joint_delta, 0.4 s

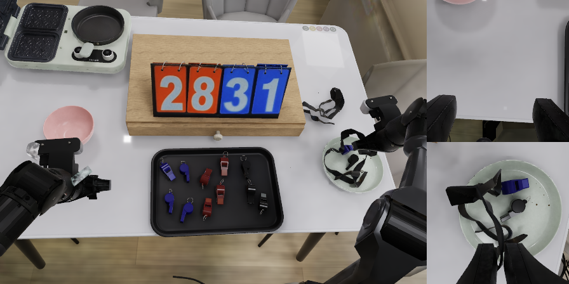R joints -33 101 -88 6 67 -44, 348 -488 160, 23 -5 -97, 16 -98 9, 4. L joints -28 70 -56 11 58 -32, 253 195 197, 39 0 -92, -2 -100 -1, 59. Camera -9 -8 869, 47 -11 -88, -6 -99 10

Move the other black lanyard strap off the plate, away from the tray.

R501506503500498505496 L500500500500500500501
